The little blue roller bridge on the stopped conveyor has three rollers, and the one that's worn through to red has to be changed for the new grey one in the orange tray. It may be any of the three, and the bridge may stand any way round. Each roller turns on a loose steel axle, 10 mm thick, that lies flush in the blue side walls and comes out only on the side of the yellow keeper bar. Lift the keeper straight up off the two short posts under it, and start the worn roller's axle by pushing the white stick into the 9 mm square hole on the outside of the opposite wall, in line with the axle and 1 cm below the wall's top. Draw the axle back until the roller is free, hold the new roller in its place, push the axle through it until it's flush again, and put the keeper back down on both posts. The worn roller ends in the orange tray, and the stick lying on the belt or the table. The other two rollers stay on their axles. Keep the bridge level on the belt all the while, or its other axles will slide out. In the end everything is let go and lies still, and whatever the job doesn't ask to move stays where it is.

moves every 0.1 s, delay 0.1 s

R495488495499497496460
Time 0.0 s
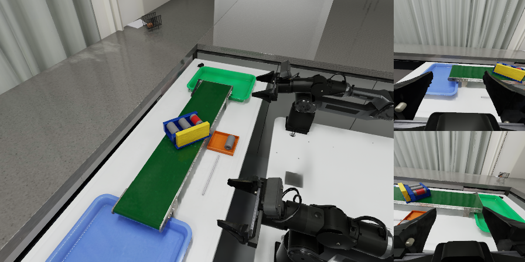C542 R562631458406519530528490595100 L517624324406507534534499594100

R490477491498493492460
R479460485498489488460
R470443482498486488475
R460441478498485487488
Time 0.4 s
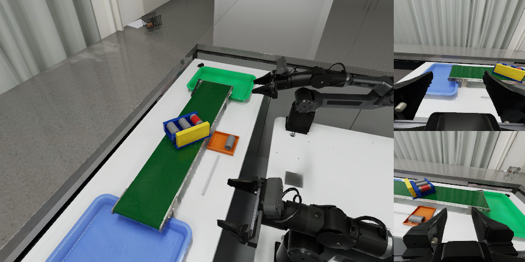C542 R560630456407530523521491597052 L517624324406507534534499594100

R453446476498484487500
R454458476499486488500
R457467477500488491500
R460472478500489492500
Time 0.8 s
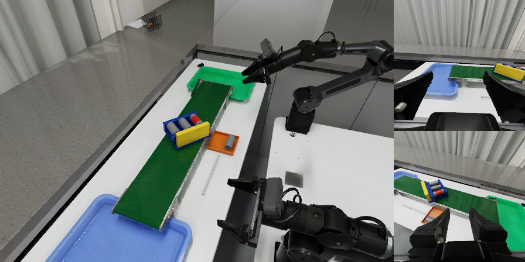C542 R546616448412547506502492600040 L517624324406507534534499594100

R471476485500493495500
R473478486501493497500
R472480482500493497500
R469481479500492496500
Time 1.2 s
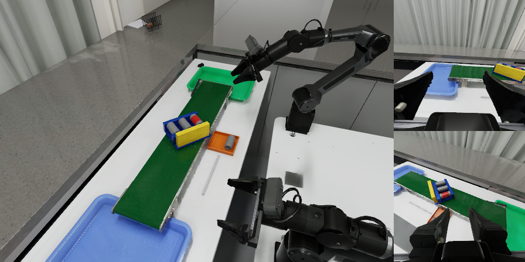C542 R534613441419558496490493599040 L517624324406507534534499594100

R468480478500491496500
R469483477500491496500
R470484476500491497500
R471486475500492497500
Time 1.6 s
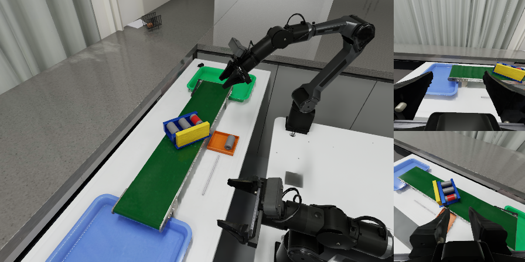C542 R524614434426566489480494598040 L517624324406507534534499594100

R472486474500492497500
R474487474500492497500
R476489473500492497500
R477489472499492498500
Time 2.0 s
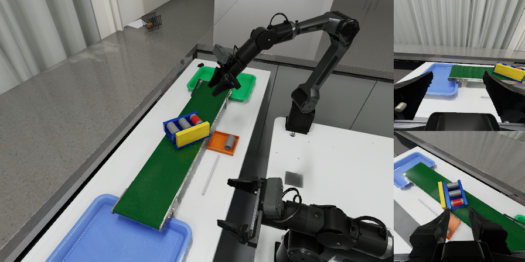C542 R514617426434573483471496596040 L517624324406507534534499594100

R477489472499492498500
R479490472499492498500
R481491471499492498500
R483491471499491499500
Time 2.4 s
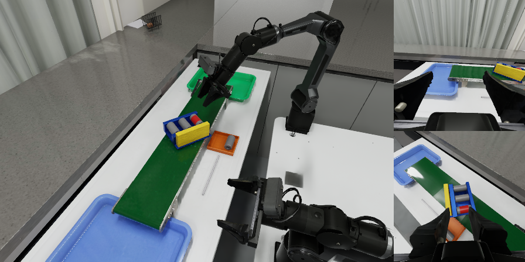C542 R506622417442578478463498593040 L517624324406507534534499594100

R484490471499491499500
R487492474499493500500
R491493479499494501500
R494492484498496502500
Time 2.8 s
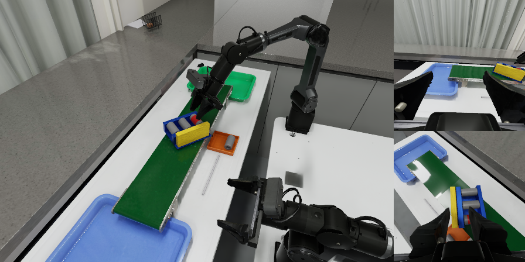C542 R500629408449582474455500589040 L517624324406507534534499594100

R494487487498496503500
R493481489497497505500
R494475491497498506500
R495474493497499507500
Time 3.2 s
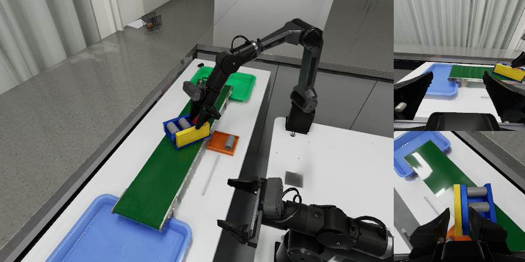C542 R499636405454585473452502588040 L517624324406507534534499594100

R496474495497499507500
R497475496497499506500
R498478497498499506500
R499480497498499505500
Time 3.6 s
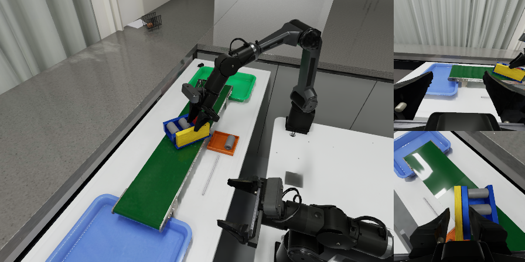C542 R498638404453584473452502587040 L517624324406507534534499594100

R499478497498499505500
R499475497498499506500
R499472497497499506500
R499471498497499506500
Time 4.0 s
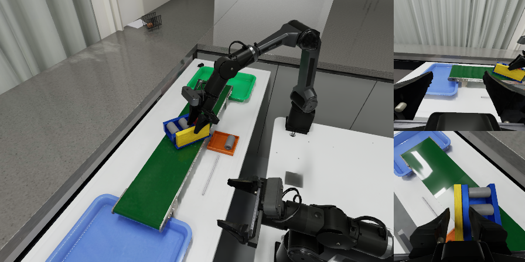C542 R498640404454584473451501587040 L517624324406507534534499594100

R499471498497499506500
R500471498497499506500
R500473498498500505500
R499478499498500504500
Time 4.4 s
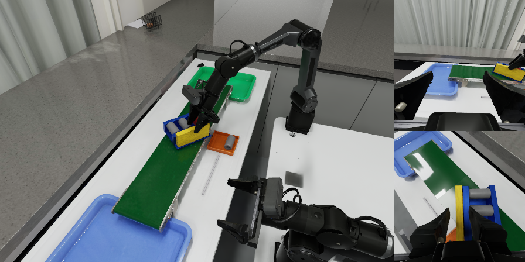C542 R498638403453584472451502587040 L517624324406507534534499594100

R499487499
R501495500
hold
hold
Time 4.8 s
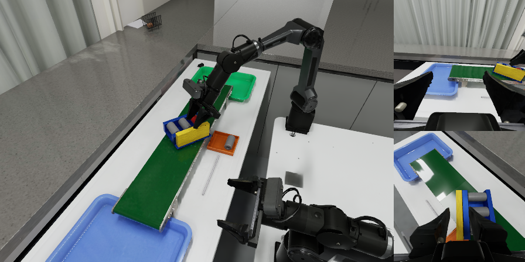C542 R498633403450581470450501587040 L517624324406507534534499594100

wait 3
R500510499
R500520498
R499525498
R498528499
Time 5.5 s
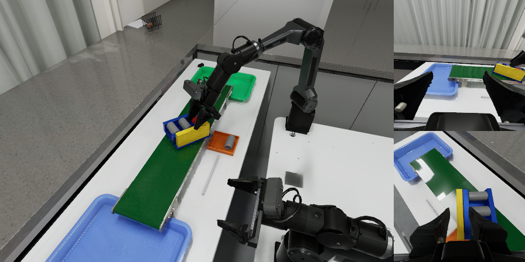C542 R498635403450581470451502587040 L517624324406507534534499594100

R498522499
R498516500
R499510500
R499509501
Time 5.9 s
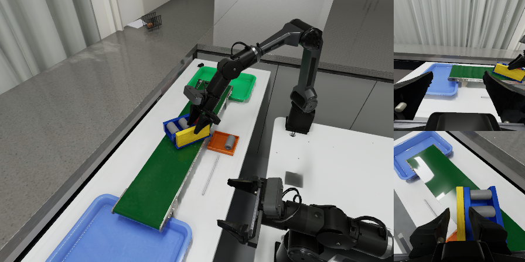C542 R498639403450581470451502587040 L517624324406507534534499594100

R499509501
R499509500
R499508500501499500460
R500505500501500500460
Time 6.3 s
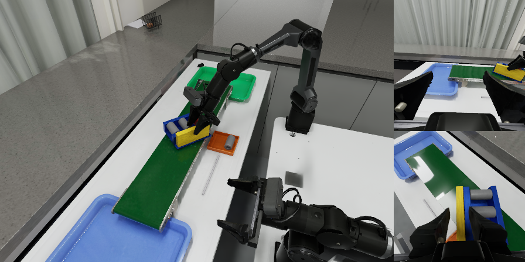C542 R498640403450581470451502587032 L517624324406507534534499594100

R500502500501500500476
R500501500500500500484
R500501500500500500484
R500501500500500500484
R500491501
R501481501
R501475500
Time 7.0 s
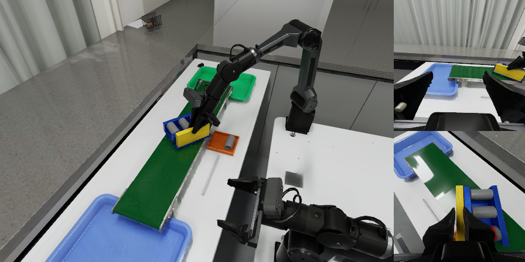C542 R498641403450581470450501587017 L517624324406507534534499594100

R501469500
R501473501
R501479501
R500485501
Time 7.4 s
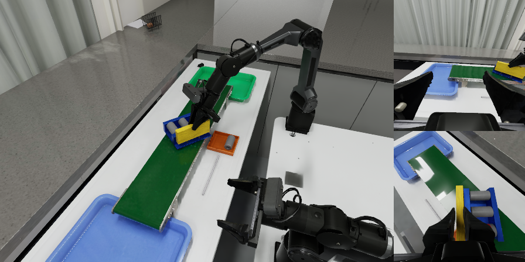C542 R498636402451582470451502587017 L517624324406507534534499594100

R500487501
R500486501
R500486501
R500489501
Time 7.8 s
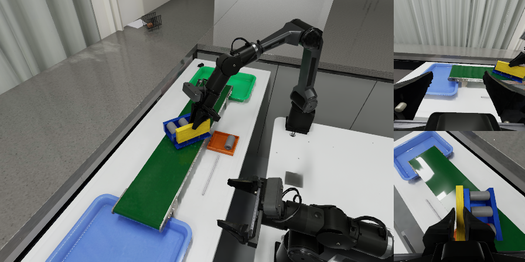C542 R498635402451582470451502587017 L517624324406507534534499594100

R500493501
R500497500
hold
hold
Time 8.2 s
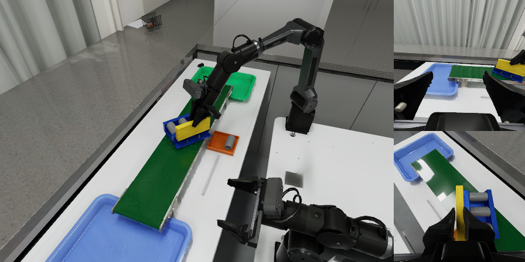C542 R498633402450581470450502587017 L517624324406507534534499594100

hold
R499498487
R499497474
R491499469
R482505470
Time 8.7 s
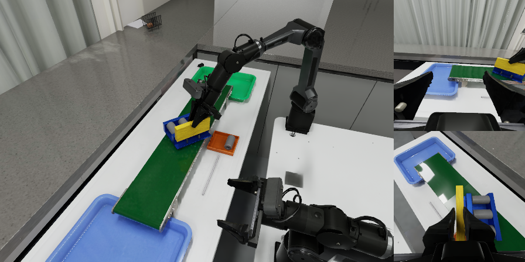C542 R497630397449580469450501587017 L517624324406507534534499594100

R476510474
R474510476
R472509474
R470508472
